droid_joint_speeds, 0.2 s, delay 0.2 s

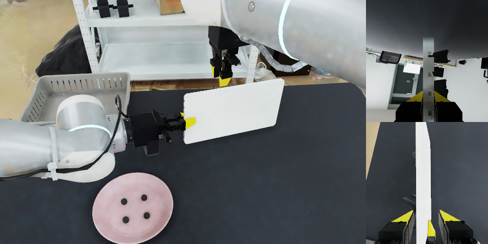R joints 58 -66 -42 65 0 10 100, 715 -51 244, 0 0 -100, -94 -33 0, 34. L joints 8 -50 -14 109 -91 63 -21, 692 21 124, 32 -94 -8, 93 33 -15, 11. Camera 81 34 704, 72 1 -70, 0 -100 -1

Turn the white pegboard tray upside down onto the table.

[0.00, 0.00, 0.00, 0.00, 0.00, 0.00, 0.00, 0.60, 0.02, 0.00, -0.03, 0.00, 0.02, 0.03, -1.91, 1.00]
